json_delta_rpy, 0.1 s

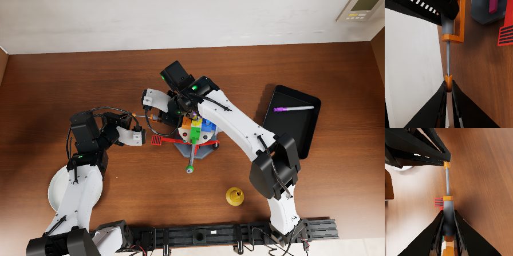R 359 114 167, 5 55 -83, 98 -19 -7, 19. L 370 220 167, 77 -39 -51, -52 10 -85, 10. Camera 30 31 903, 37 -2 -93, -5 -100 0

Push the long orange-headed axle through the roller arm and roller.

{"right": {"grip": 0.00}, "left": {"position": {"x": -0.1, "y": -1.6, "z": 0.0}, "grip": 0.00}}
